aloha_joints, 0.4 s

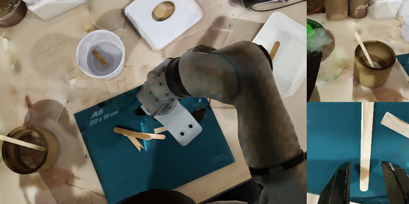R joints -117 -27 130 2 -13 -22 29, 228 -50 21, -2 0 -100, -27 96 0, 27. L joints 11 18 79 -40 -23 50 -82, 156 293 182, 92 -31 -25, -31 -95 3, 82. Camera 139 -50 856, 13 2 -99, -41 -91 -7
[0.188, 0.316, 1.385, -0.691, -0.399, 0.868, -1.425, 1.00, -2.037, -0.470, 2.274, 0.032, -0.232, -0.391, 0.514, 0.33]

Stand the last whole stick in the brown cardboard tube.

[0.188, 0.316, 1.385, -0.691, -0.399, 0.868, -1.425, 1.00, -1.998, -0.447, 2.271, 0.075, -0.254, -0.381, 0.515, 0.00]
